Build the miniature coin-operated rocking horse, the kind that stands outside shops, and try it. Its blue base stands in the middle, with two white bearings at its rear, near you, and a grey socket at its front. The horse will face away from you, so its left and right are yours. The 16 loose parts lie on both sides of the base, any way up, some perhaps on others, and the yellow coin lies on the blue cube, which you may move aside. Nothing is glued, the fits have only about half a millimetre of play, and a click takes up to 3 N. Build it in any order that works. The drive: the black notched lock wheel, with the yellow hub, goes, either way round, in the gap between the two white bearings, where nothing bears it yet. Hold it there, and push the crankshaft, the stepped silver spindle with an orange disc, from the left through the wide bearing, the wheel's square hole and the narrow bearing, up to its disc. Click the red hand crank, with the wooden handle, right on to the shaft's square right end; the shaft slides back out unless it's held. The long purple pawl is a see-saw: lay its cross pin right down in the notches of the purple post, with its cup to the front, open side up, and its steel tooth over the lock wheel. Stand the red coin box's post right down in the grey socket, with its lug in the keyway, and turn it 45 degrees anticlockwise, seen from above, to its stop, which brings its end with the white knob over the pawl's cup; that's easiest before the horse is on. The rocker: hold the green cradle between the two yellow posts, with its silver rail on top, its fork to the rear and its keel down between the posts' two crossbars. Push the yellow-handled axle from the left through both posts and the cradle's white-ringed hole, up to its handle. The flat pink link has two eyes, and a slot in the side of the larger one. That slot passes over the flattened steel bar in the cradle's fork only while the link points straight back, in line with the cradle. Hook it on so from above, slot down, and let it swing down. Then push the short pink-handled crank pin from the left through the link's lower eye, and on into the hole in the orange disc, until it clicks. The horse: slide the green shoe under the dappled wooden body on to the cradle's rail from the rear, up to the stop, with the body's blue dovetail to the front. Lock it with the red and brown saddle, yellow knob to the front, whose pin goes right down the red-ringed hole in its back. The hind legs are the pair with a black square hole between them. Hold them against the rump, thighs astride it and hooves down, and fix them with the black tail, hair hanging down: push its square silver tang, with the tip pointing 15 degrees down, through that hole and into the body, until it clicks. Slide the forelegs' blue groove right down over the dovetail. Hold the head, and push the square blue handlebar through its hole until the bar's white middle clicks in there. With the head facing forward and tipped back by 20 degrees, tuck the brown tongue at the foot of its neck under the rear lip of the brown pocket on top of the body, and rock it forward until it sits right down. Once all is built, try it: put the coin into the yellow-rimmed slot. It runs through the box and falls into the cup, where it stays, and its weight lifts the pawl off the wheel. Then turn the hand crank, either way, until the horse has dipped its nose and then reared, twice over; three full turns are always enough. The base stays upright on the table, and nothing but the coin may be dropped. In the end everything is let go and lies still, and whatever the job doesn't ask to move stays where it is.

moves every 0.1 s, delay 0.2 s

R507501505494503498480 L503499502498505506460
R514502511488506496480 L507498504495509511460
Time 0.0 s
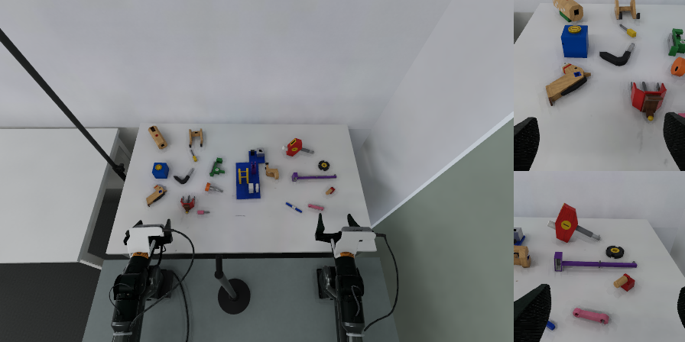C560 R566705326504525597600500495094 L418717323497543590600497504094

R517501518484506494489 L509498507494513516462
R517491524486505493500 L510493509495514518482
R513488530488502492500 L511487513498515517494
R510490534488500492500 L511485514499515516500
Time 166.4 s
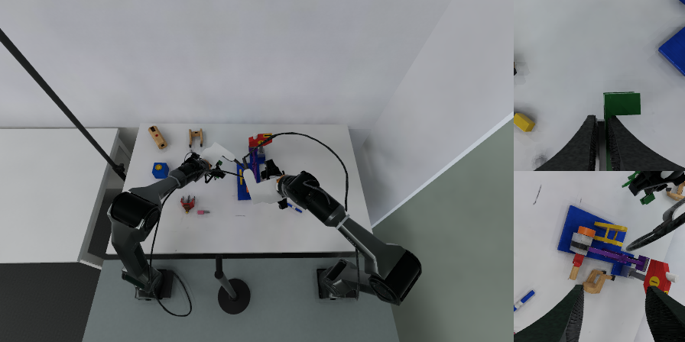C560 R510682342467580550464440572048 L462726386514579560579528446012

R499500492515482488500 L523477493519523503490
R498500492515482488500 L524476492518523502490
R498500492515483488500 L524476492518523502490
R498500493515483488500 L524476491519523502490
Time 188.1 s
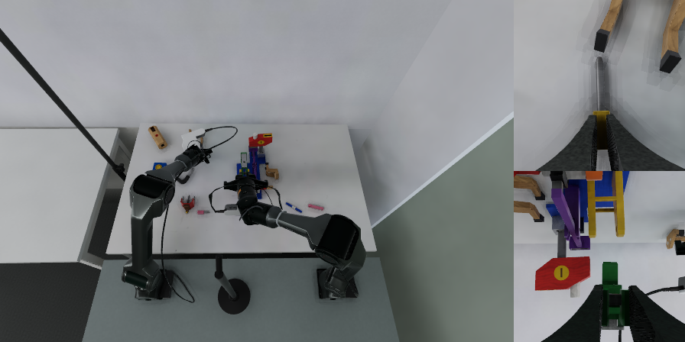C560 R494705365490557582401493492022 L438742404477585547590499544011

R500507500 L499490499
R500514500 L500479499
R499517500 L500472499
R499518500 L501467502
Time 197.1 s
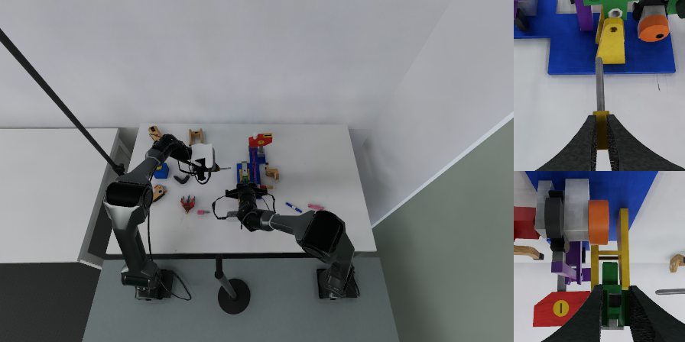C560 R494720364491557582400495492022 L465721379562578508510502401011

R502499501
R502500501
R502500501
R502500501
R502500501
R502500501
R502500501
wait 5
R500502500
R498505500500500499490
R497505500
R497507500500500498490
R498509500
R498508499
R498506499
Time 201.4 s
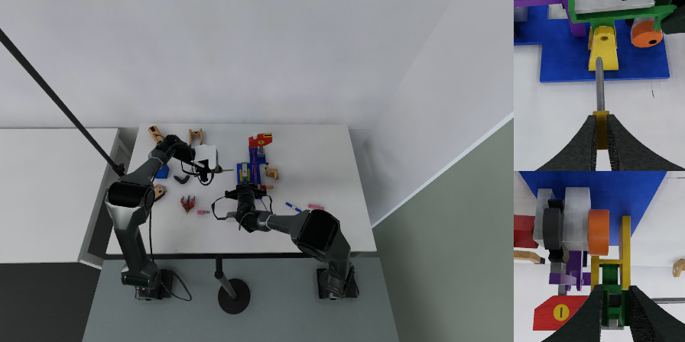C560 R494723365493557582400497493022 L468722377561579505508500400011

L507505499
L504504500
L502503501
L499503502
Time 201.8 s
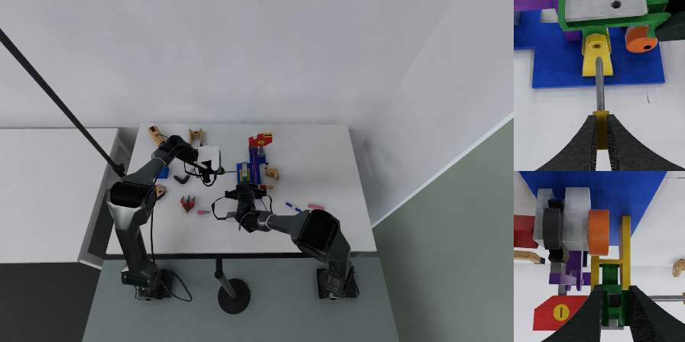C560 R494723365493557582400497493022 L470722376561579503507499400011

L499503502
L499503502
L499502502
L499502501
L499502501
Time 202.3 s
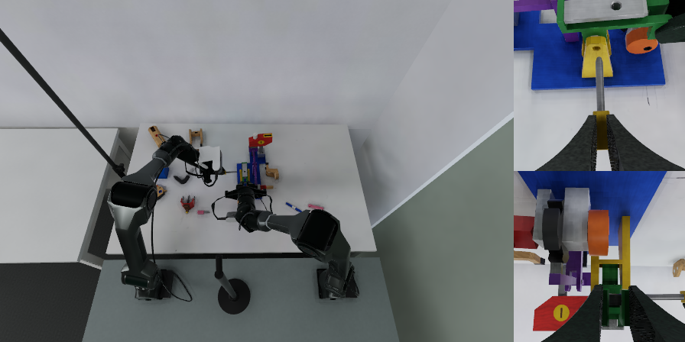C560 R494723365493557582400497493022 L470723376560580504507500400011

hold
hold
hold
hold
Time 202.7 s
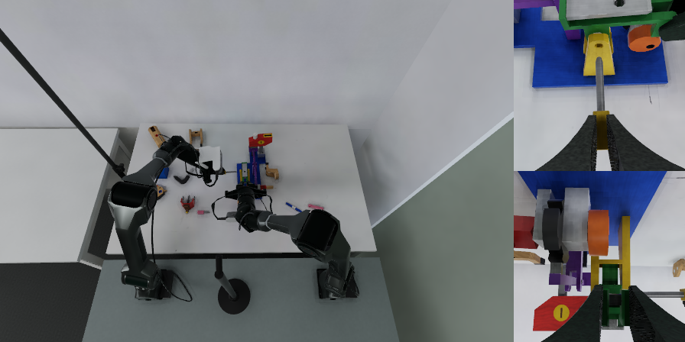C560 R494723365493557582400497493022 L470723376560580504508500400011

hold
L503500500
L505500500
L507500501
L507499501
L505499502
L503499502
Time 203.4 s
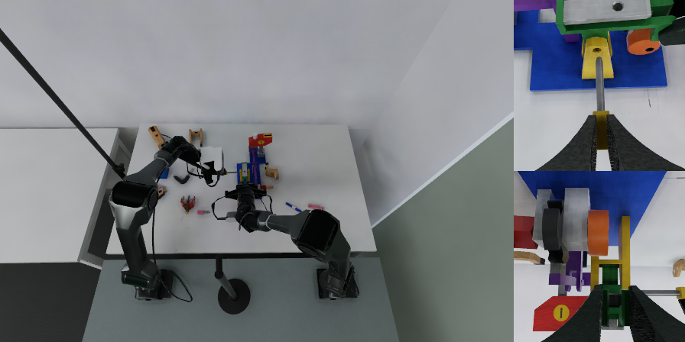C560 R494723365493557582400497493022 L472723376560580504508499400011

L501499502
L500499501
L500498501
L500498501
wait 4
L501499500
L502499501
L504499501
L505499500
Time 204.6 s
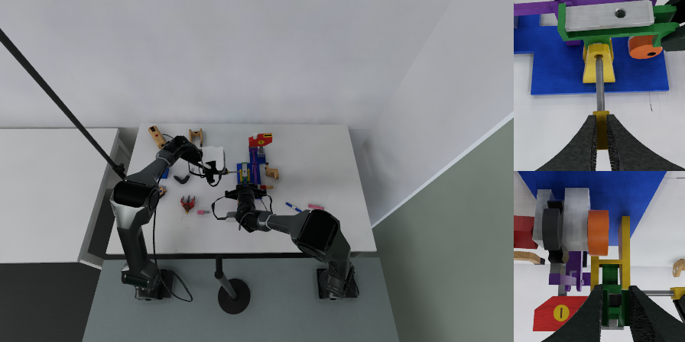C560 R494723365493557582400497493022 L473723376560580504508499400011

L504501500
L503501500
L502500500
L502500500
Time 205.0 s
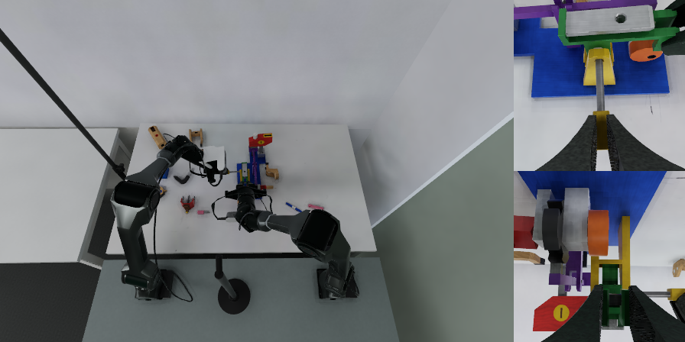C560 R494723365493557582400497493022 L474723376559580504508500400011

L502500500
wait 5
L501500500500500501490
L502500500
L503500500
L502500500
L502500500
L503500500
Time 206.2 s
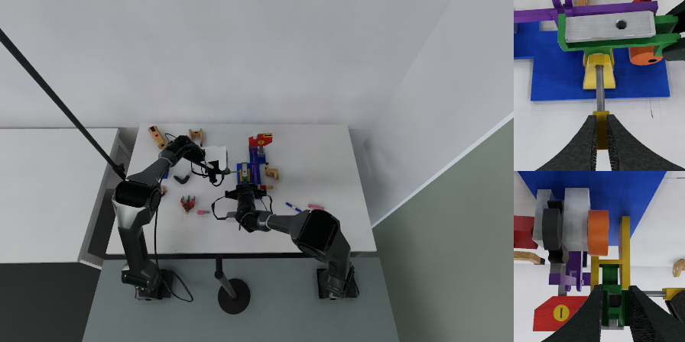C560 R494723365493557582400497493022 L475723376559580504508500400011

L504500501
L503500500
hold
hold
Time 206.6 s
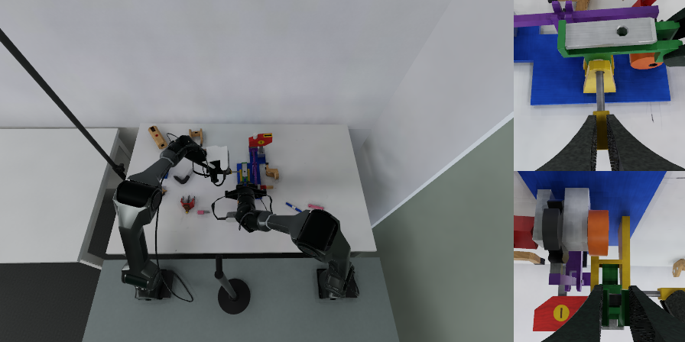C560 R494723365493557582400497493022 L476723377559581504508499400011

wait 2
L502500500
L505500501
L506500501500500499490
L507499501
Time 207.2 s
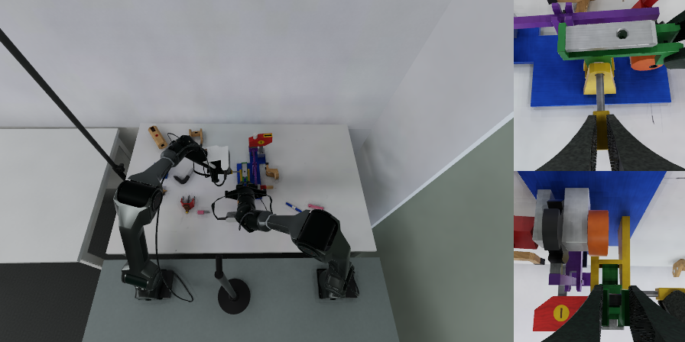C560 R494723365493557582400497493022 L477723377559581504508500400011

L508499501
L506500501
L504500501
hold
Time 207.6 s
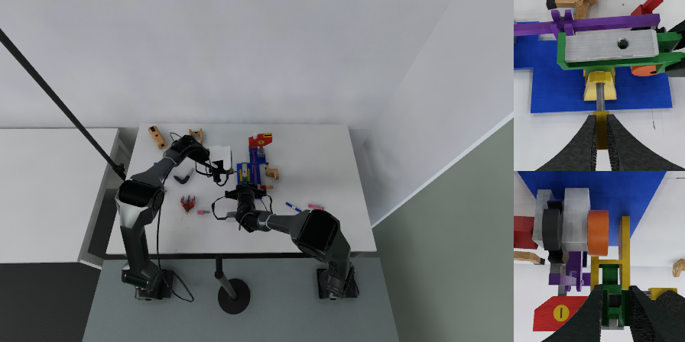C560 R494723365493557582400497493022 L479723377559581504507500400011

hold
hold
R500500500501500499520
R500500500501500499520
R500500500501500500516
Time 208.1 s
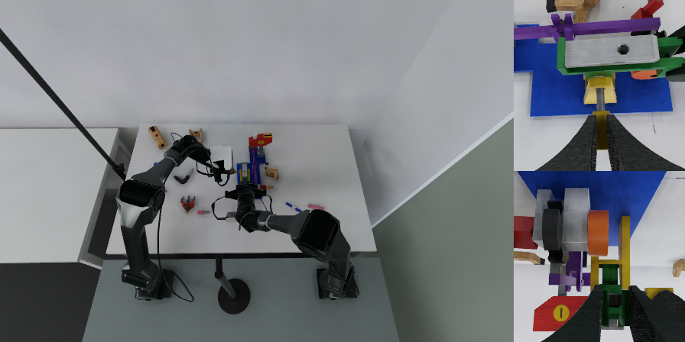C560 R494723365493557582400497493024 L479723377559580504507500400011

hold
hold
hold
hold
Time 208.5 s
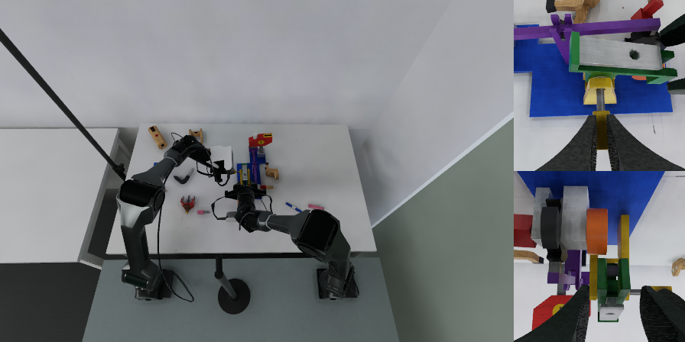C560 R494722365492556582400497493040 L480723377559580504507500400011

hold
hold
hold
hold
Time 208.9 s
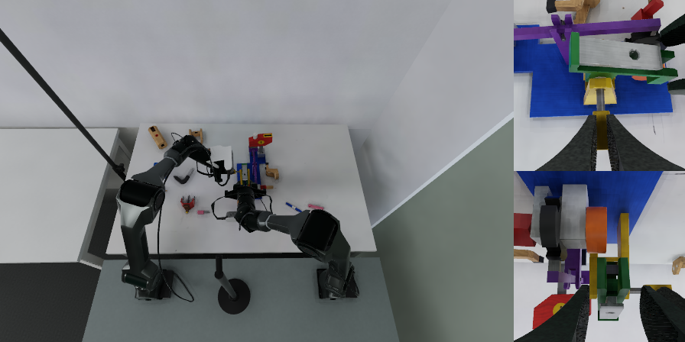C560 R494722365493556583400497493040 L480723377559580504508500400011

R501496493
R501491486
R502487482
R503485482
R503488486
R503491488 L504500500
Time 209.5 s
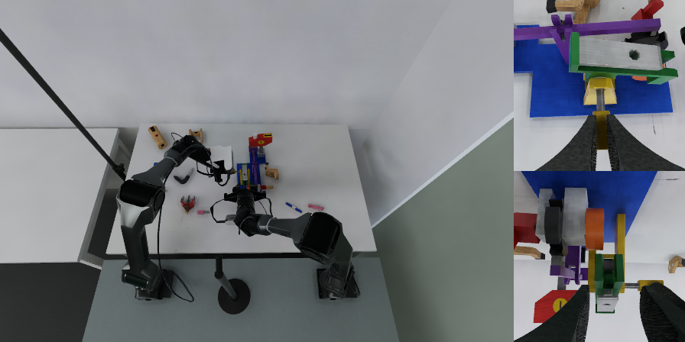C560 R493720360492556583400497492040 L480723377559580504508500400011

R503493490 L507500499499501500490
R502494491 L509500500
R502496494 L510499500
R502498497 L510499500
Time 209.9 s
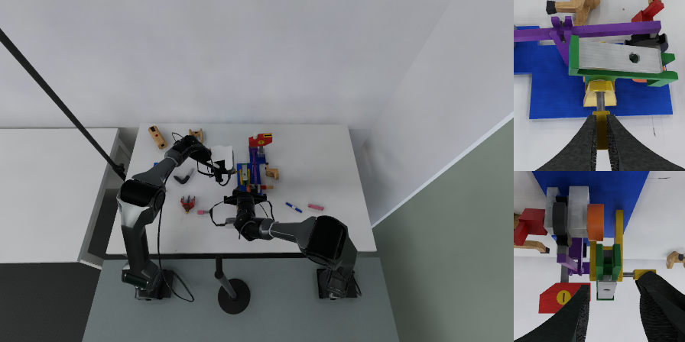C560 R494717357493555583400497493040 L481723377560580504508499400011

R501499498 L510498500501500500490
L508498500
L505499500
L503498500
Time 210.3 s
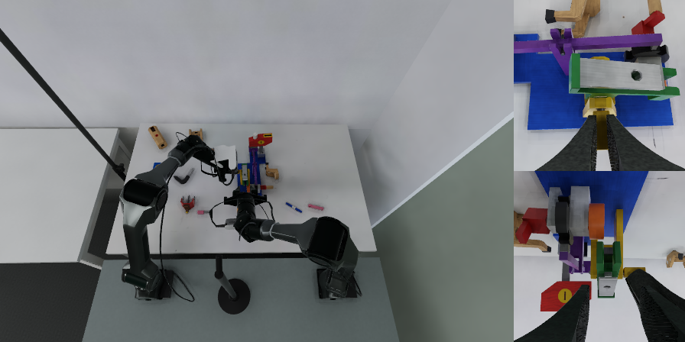C560 R494717356493555583400497493040 L484723377560580504508499400011

L503498500
L503498500
L503499500
L503498500
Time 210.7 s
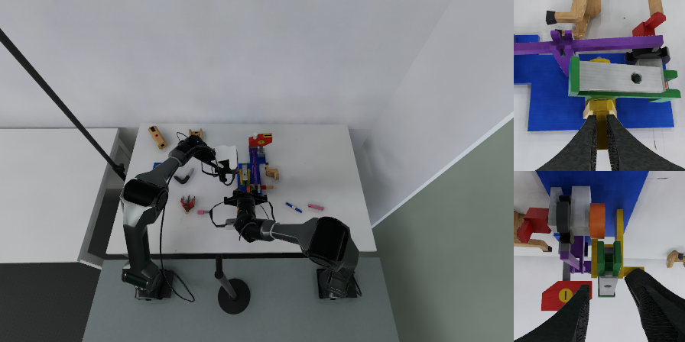C560 R494716356493556583400497493040 L484723377560580504508499400011

L503499500
L503499499
L502499499
L502499499
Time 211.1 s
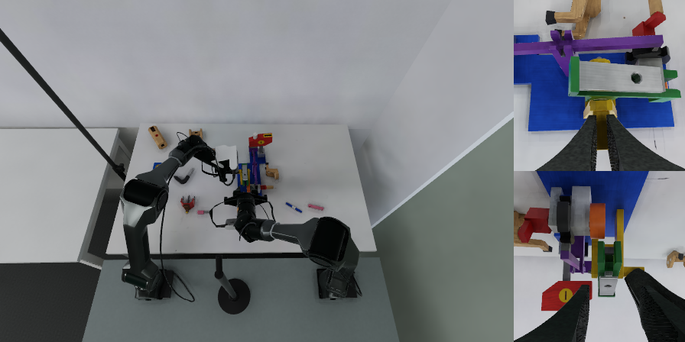C560 R494716356493556583400497493040 L484723377559580504508499400011

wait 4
L501499500500500499520
L500499500500500499520
L500499500500500500515
L496501501
L494502502
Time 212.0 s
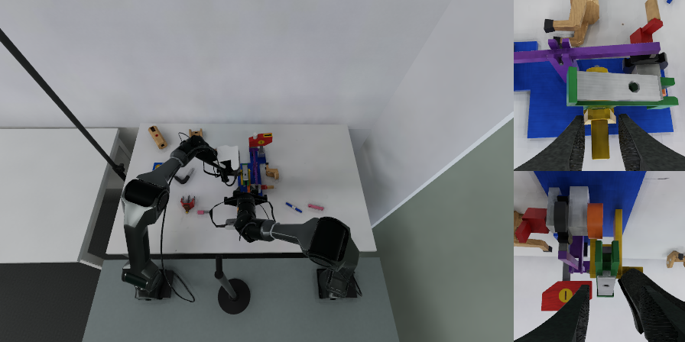C560 R494716356493556583400497493040 L486723377560580504507500400030

L494502501
L496502501
L496502501
L497501501
L497501500
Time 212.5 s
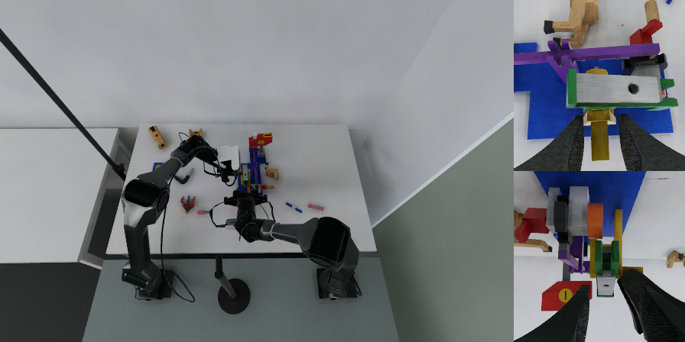C560 R494716356493556583400497493040 L486723377560580504507500400030

hold
hold
hold
hold
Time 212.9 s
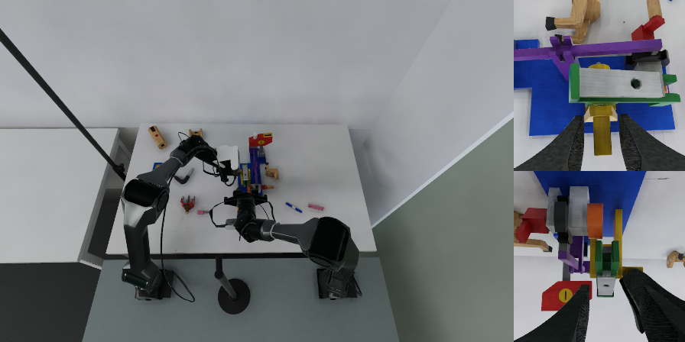C560 R494716356493556583400497493040 L485723377560580505508500400030

R514505499497507502494 L493492499
R527510497494513504494 L486484499
R539513495492519505500 L482478498
R546514496492523506500 L481473498
R548513496492525505500 L479471496501497502500
R548512496493525505500 L476469495500494503500
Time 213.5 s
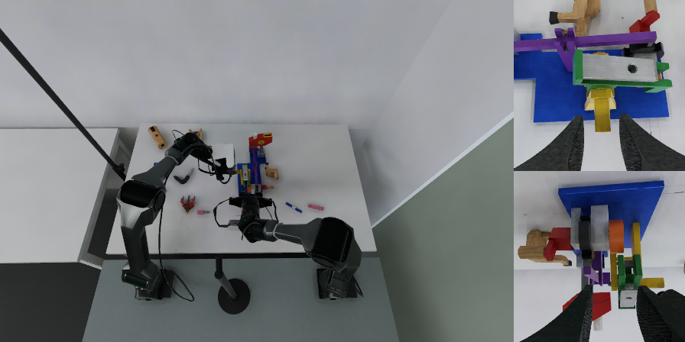C560 R503720354502562579401493508035 L480718377559580504508499400030

R546511496493525505500 L474470493500488504500
R544510497494525505500 L474474492500483505500
R542508499494526506500 L478482492500483504500
R540507500494526506500 L482487495501485503500
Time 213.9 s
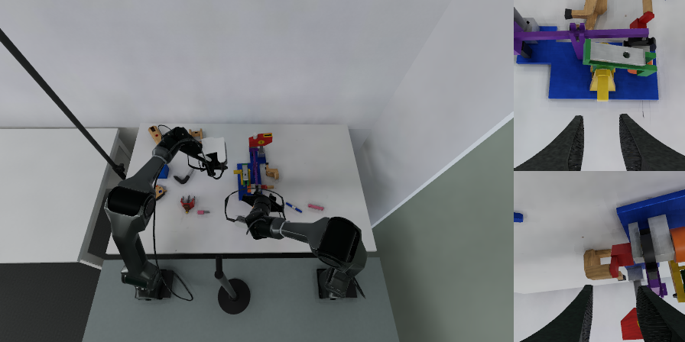C560 R516723352517568571406489533035 L472707375555583511518501402030

R538506501495526506500 L489495500501490502500
R536505501495525506500 L494500503501494501500
R534504502495525506500 L498503504501497501500
R531503503496525507500 L499503505
